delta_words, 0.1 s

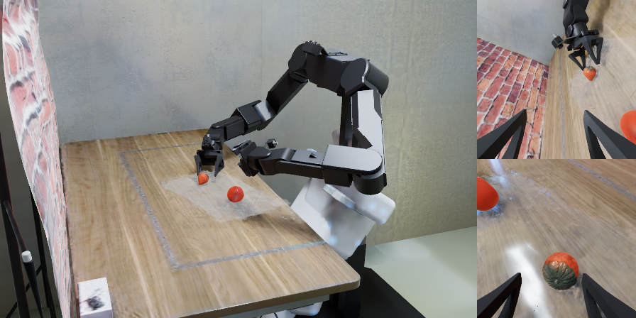R -122 754 1905, -14 54 -83, -98 4 18, 65. L -4 611 1703, -61 15 78, 40 91 14, 61. Camera 792, 0 34 94, 100 0 0

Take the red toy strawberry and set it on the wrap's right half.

R left 2 up 54 away 37 tipleft 3 open 1 L right 0 open 1
